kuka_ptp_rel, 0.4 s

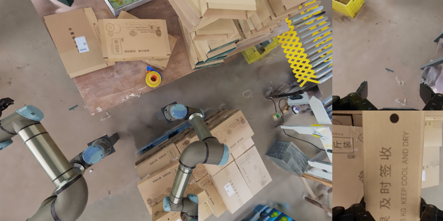R joints 234 -57 81 -130 -83 59, -709 -22 435, -29 6 -95, -95 5 29, 72. L joints 100 -104 109 -114 -84 -195, 433 569 630, 31 16 -94, 44 -90 -1, 86. Camera 79 -13 1509, -3 -22 -97, -43 -88 21

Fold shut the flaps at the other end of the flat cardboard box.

R: PTP_REL {A1 -3.09, A2 -5.25, A3 13.20, A4 -13.71, A5 4.21, A6 -1.90}
R: GRIP(50.4)
L: GRIP(87.1)
